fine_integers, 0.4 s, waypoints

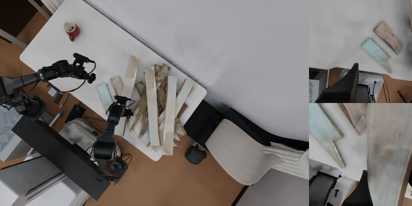R 278 -140 140, -3 -1 -100, 43 -90 0, 65. L 334 119 316, 15 -6 -99, 22 -97 10, 95. Camera 356 -325 1443, 7 5 -100, 59 -81 0
27759,-14012,13998,30592,6968,-574,6469,33432,11929,31610,30333,3490,2247,9462

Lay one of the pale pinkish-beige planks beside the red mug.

24105,-3311,14933,30963,5180,-187,2379,35768,4876,21826,30891,4602,465,9430
